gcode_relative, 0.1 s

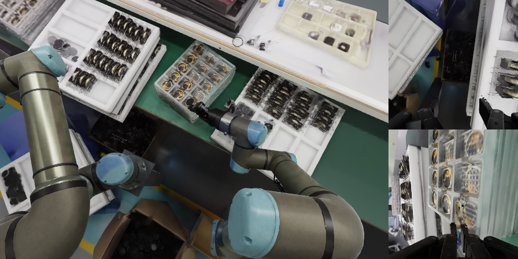R 349 160 150, 14 85 -50, -9 -49 -86, 9. L 127 617 255, 1 -10 -99, 100 8 0, 61. Camera 67 17 1000, 23 11 -97, 43 -90 0

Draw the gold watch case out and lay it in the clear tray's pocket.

T1 G91 G1 X0.0 Y0.0 Z0.0 A0.0 B0.0 C0.0 S2.3
T2 G91 G1 X0.0 Y0.0 Z0.0 A0.0 B0.0 C0.0 S60.5
